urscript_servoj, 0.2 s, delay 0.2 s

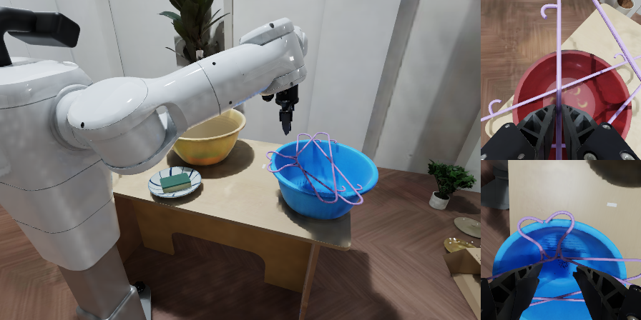R joints 23 -50 -33 -60 20 2 84, 527 -352 273, 1 -8 -100, 99 15 0, 44. L joints 35 -11 -30 -97 -142 23 71, 445 476 171, 33 27 -90, 70 -72 3, 6. Camera -286 -516 637, 79 33 -51, 38 -92 0
servoj([0.3994, -0.8645, -0.5676, -1.0408, 0.3528, 0.0420, 1.4639]) # right
rq_move(112) # right
servoj([0.6104, -0.1881, -0.5190, -1.6926, -2.4861, 0.3965, 1.2324]) # left
rq_move(237) # left

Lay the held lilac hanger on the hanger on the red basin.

servoj([0.4276, -0.8756, -0.6217, -1.0433, 0.3769, 0.0388, 1.4503]) # right
servoj([0.6044, -0.2343, -0.5109, -1.6315, -2.4680, 0.3980, 1.2695]) # left
rq_move(255) # left
